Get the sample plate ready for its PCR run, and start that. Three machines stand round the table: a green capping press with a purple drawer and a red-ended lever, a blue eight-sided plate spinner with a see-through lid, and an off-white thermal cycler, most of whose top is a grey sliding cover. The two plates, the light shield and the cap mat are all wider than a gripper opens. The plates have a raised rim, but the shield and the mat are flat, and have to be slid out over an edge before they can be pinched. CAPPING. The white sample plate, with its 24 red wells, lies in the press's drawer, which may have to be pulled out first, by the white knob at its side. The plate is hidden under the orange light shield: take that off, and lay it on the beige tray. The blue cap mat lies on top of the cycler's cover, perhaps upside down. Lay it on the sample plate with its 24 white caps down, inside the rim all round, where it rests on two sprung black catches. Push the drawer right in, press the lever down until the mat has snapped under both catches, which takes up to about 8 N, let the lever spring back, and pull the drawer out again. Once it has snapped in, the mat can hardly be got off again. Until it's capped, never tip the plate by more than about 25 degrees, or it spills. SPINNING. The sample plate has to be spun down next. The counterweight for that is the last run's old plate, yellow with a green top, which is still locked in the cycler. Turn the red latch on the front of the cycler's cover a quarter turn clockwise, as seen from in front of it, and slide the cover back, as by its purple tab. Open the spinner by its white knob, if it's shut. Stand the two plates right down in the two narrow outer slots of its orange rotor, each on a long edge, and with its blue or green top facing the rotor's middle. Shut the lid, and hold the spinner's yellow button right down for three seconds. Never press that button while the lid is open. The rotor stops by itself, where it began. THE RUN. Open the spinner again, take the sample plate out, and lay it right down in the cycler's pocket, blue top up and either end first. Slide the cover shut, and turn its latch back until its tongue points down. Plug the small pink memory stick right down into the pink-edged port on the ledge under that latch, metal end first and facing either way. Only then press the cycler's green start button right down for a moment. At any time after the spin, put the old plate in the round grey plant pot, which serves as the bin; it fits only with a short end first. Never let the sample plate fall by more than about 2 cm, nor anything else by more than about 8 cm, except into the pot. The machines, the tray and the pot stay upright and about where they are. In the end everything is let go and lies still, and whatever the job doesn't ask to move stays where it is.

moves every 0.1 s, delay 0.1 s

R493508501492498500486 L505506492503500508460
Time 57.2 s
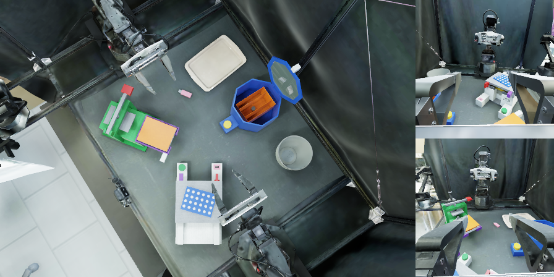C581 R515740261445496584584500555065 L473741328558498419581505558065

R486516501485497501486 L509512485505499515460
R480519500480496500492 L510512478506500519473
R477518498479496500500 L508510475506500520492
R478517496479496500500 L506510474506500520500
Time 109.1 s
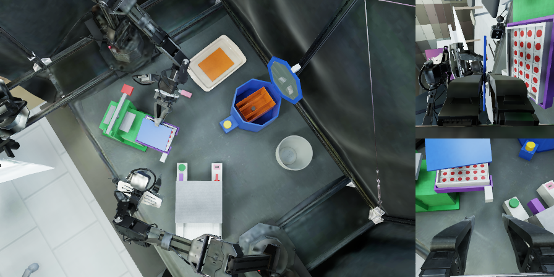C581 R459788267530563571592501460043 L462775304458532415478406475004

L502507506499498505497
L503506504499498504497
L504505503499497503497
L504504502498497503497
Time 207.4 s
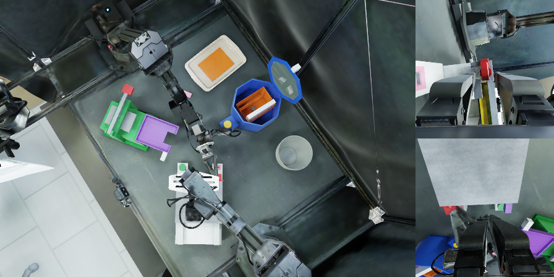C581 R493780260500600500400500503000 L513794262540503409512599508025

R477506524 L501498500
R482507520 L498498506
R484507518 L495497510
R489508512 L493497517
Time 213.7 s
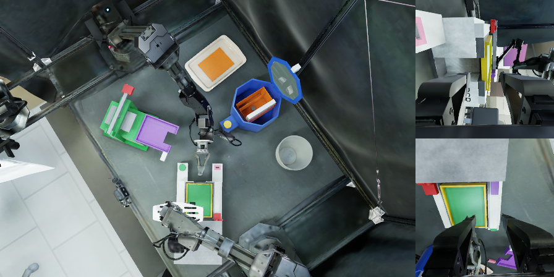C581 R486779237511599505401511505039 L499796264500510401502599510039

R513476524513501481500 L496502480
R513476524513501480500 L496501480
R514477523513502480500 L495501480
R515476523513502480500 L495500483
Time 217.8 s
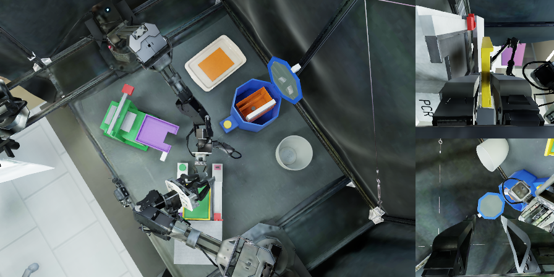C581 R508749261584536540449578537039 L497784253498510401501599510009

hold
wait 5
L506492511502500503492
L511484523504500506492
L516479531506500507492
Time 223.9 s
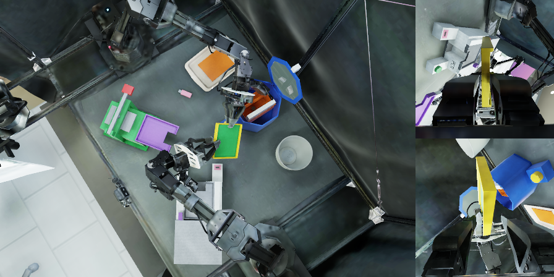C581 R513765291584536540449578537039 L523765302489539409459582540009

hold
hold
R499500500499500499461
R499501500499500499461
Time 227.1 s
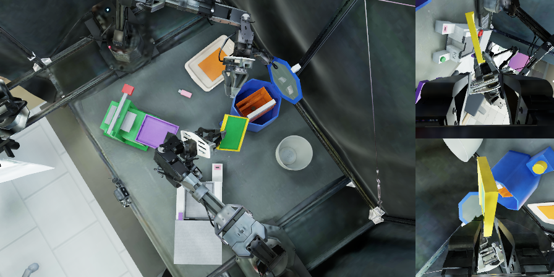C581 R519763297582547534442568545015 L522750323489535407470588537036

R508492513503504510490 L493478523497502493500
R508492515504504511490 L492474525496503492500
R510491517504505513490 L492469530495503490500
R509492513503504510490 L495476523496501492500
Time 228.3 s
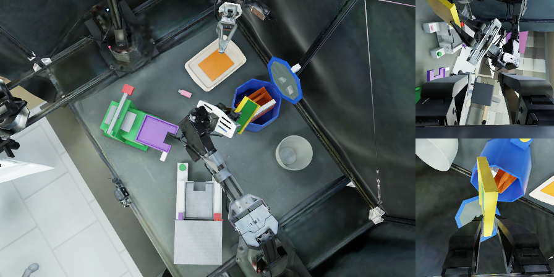C581 R530757312564572526432538562015 L515727349487525404501597526036

R516501527505508518490 L479483525490505482500
R517503530505509520490 L474494519490506481500
R518505530505510520490 L473505513489506482500
R516507530505509520490 L471517502489506483500
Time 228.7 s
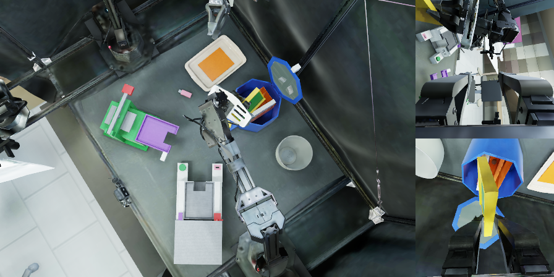C581 R537756321549584524433518572015 L507721358486518403528595513036

R515507529505509519490 L471525495490506484500
R509505521504506514490 L479521495493504490500
R507506518504505512490 L481524492494504492500
R504507518504505512490 L479529488493504491500
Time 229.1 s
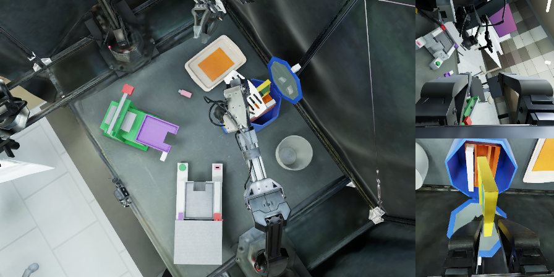C581 R544757329535590524440502580015 L499728358483511402547589502036

R504507519504505513490 L478532485493505491500
R505510515503504509490 L478533483494505492500
R503512511502502506490 L478535482494504492500
R498515508502501505490 L477536481494504492500
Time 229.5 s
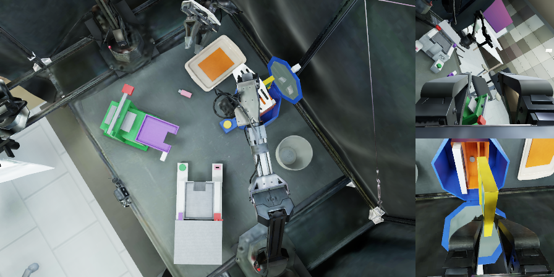C581 R547759333526593526444493583015 L493738353479507402558581493036

R496514505501500503490 L483525486496503496500
R496514503 L485524487496503497500
R498514501 L485525487496503496500
R498513501 L485526487496503496500
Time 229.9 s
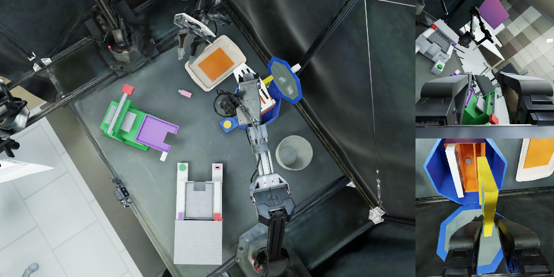C581 R547763335524593527445491583015 L488745349477505403565575488036

R498509500 L486524489497503498500
R497505500 L489521491497502500500
R497503500 L491518492497502501500
R498503500 L493512495498501502500
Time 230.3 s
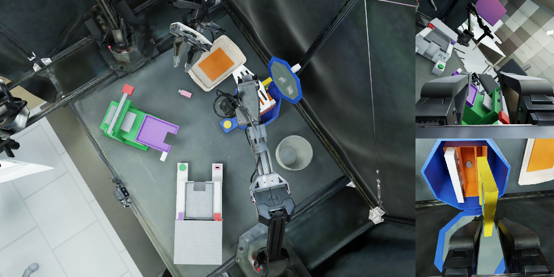C581 R547768335524594526444492583015 L484753345474504403571568484036

R498503500 L495508497499501503500
R498503500 L496506498499501503500
R498503500 L496505499499501503500
R498503501 L496505499499501503500
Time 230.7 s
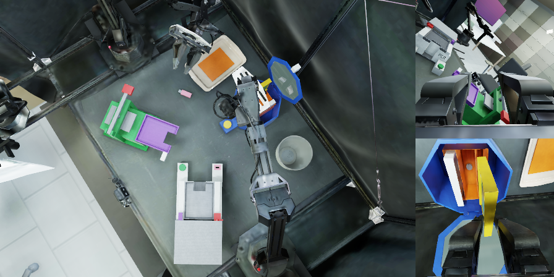C581 R547771335524594525444492583015 L484754344474503403572568483036

R498503500 L497505499499500503500
L497503499
R499497500 L498502499
R499494500
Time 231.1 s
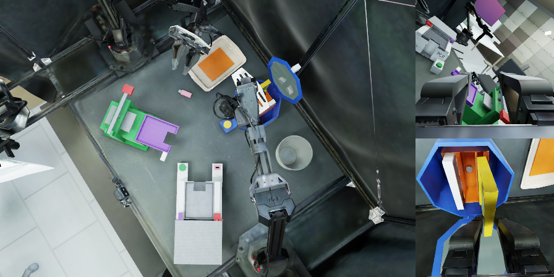C581 R547774335524594525444492583015 L483755344474502404570569483036

R499494501
R499494501
R498494500
R498496500
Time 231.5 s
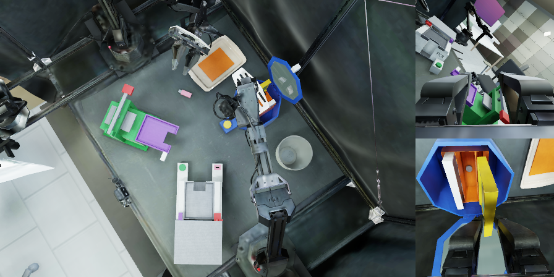C581 R547773335524594526445491583015 L483755344474502404570570482036

R498497500
hold
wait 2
R499503500500500501490
R500506500
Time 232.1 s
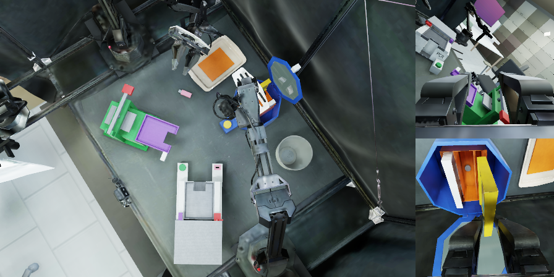C581 R546772335523593527445490583015 L483755344474502404570570482036

R500505499
hold
R501503500
R501505500
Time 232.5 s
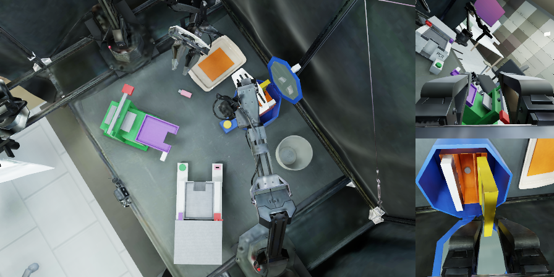C581 R546774335522594527445489583015 L483755344474502404570570482036

R501507500
R501507500
R501508500
R501508500
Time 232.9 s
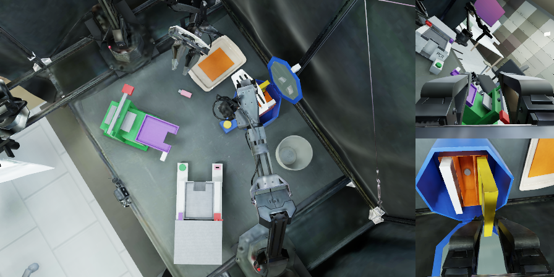C581 R546776335522594527445489583015 L483755344474502404570570482036

R501504500
R501502500
hold
hold
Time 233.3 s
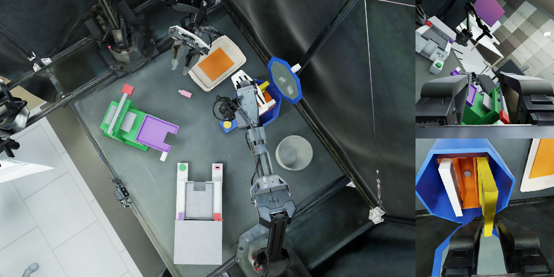C581 R546778335522594527445489583015 L483755344474502404570570482036

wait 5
R500513500
R500525500
R499532500
R500535500
R499531500
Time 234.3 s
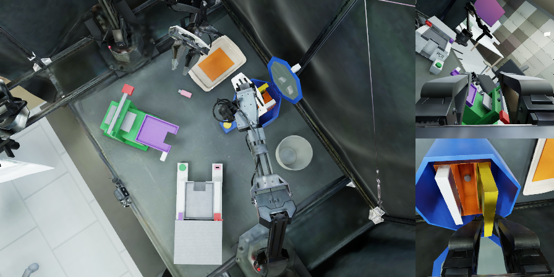C581 R546783335522594528445488583015 L483755344474502404570570482036

R498528500
R499521500
R499515499
R499511500498500500514
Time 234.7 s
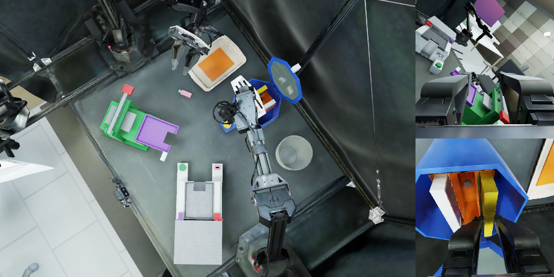C581 R547790335522593528445488583015 L483755344474502404570570482036

R499511500498500500514
R499510500498500500511
R499509500
R499507499
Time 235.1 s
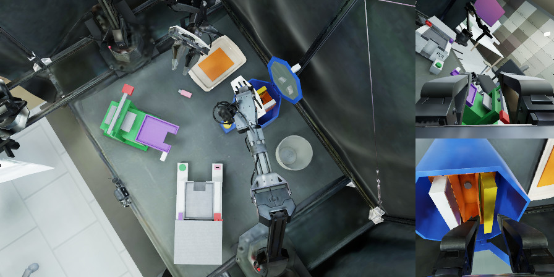C581 R547791335522594528445488583027 L483755344474502404570570482036

R499503500
hold
R499494500
R499485501
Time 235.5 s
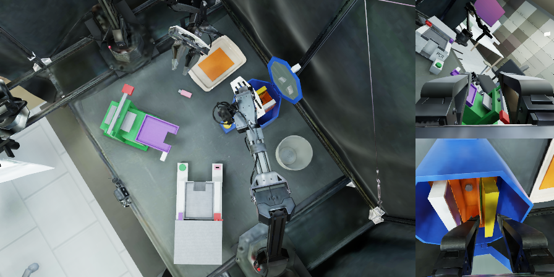C581 R546792335522594527445489583027 L483755344474502404570570482036

R499475501
R499468501
R499460501502500501513
R499454501503501502513
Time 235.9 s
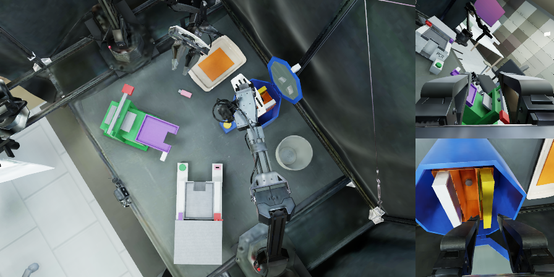C581 R546786335522594525446490584030 L483755344474502404570570482036

R498452502506505506507
R498452502508508510500
R499453503510511513500
R499455503511512515500
